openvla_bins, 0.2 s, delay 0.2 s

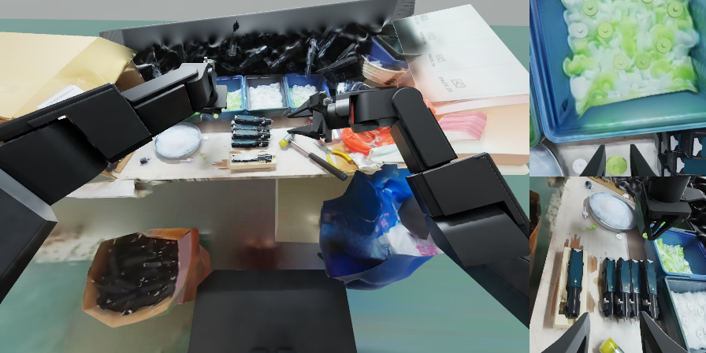R 68 -132 504, -87 2 49, 2 -100 8, 36. L -154 -205 635, 0 15 99, 100 1 -1, 17. Base. Camera 528, 0 -50 -87

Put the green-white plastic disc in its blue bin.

128 128 128 128 128 128 93 129 111 139 145 129 127 33 128 128 128
